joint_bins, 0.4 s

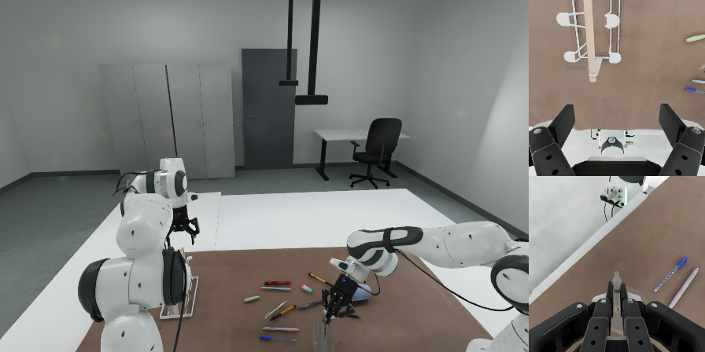R joints 47 -15 -24 -142 45 114 -125, 291 -94 155, -44 59 -67, 80 60 1, 10. L joints -4 -2 3 -93 -2 84 0, 513 436 337, -15 -3 -99, 5 -100 3, 88. Camera -411 180 976, 93 -7 -36, -7 -100 0

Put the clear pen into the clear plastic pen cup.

129 132 127 126 132 131 121 0 128 128 128 128 128 128 128 254
